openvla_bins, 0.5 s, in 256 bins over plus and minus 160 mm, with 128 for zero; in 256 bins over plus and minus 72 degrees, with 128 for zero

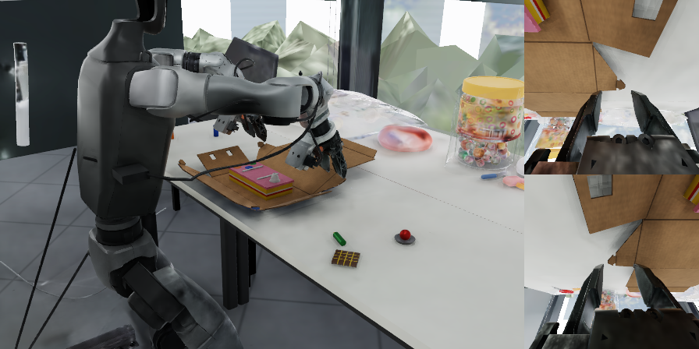R 153 -8 1136, 36 74 56, -58 -29 76, 42. L -10 -98 1357, 37 74 57, -58 -30 76, 41. Camera 479, -1 -93 -37

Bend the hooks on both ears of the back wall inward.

129 129 129 128 128 128 124 128 128 128 128 128 128 126
